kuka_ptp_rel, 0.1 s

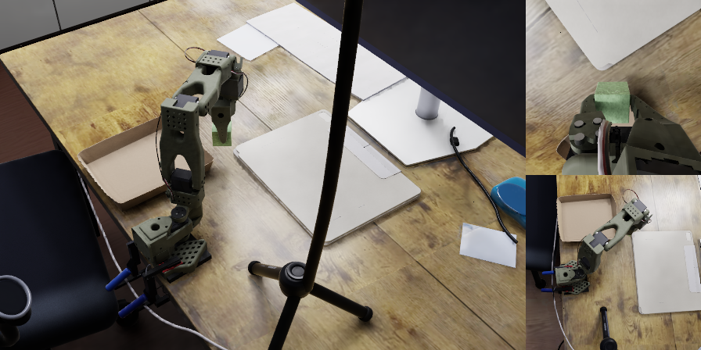R joints -35 6 -1 84 19, 174 123 68, 0 0 -100, -62 -78 0, 33. Camera -318 -604 797, 45 56 -69, 78 -63 0

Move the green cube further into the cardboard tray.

PTP_REL {A1 -0.35, A2 0.12, A3 -0.08, A4 0.17, A5 -0.06}
GRIP(0.0)
